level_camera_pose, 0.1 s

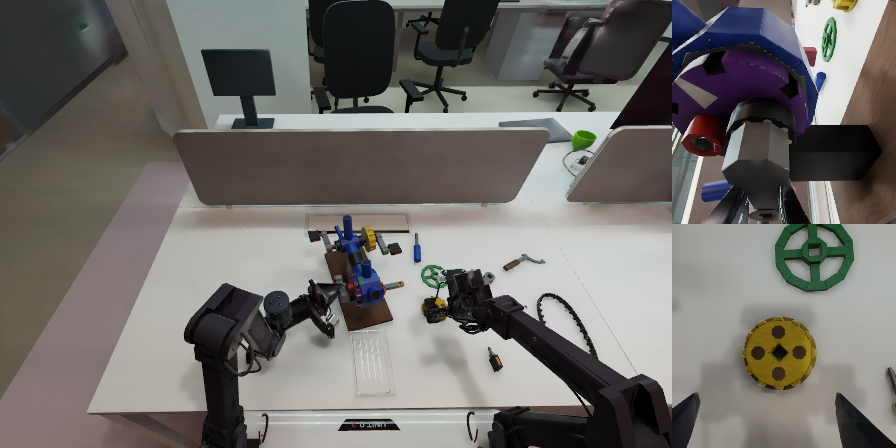R 296 805 424, -10 86 50, 99 5 12, 86. L 15 766 465, 84 5 53, -2 100 -5, 17. Camera 890, 0 74 67, 100 0 0
R574701356490586550599505512086 L504692366584505553498600495017

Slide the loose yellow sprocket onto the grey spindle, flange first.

R575704357493587549599501513087 L504691366585503552499600497000
